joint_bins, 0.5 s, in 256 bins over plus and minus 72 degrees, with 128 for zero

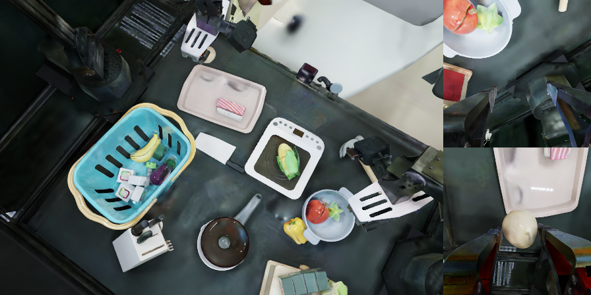R joints 37 -12 34 0 68 31, -168 -258 126, -1 -1 -100, 99 13 -1, 40. L joints -12 -12 29 2 89 25, -31 257 163, 8 29 -95, -79 60 11, 60. Camera 160 6 757, -23 -15 -96, -55 84 0

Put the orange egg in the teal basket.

81 110 129 129 145 83 99 128 128 128 128 128 128 255
